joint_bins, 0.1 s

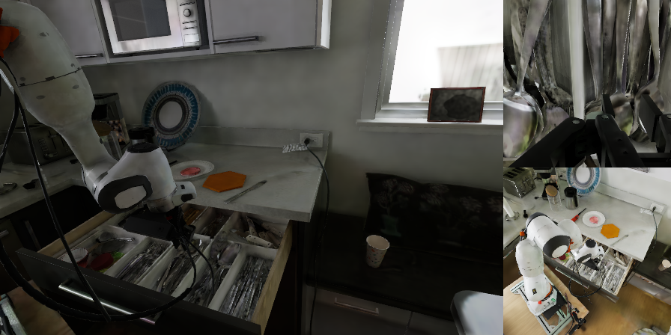R joints -25 12 17 -154 5 176 -28, 444 -52 -54, 16 5 -99, -22 97 1, 28. Camera 75 -598 448, 75 53 -38, 56 -83 -6

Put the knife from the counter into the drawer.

128 130 128 145 121 112 141 79
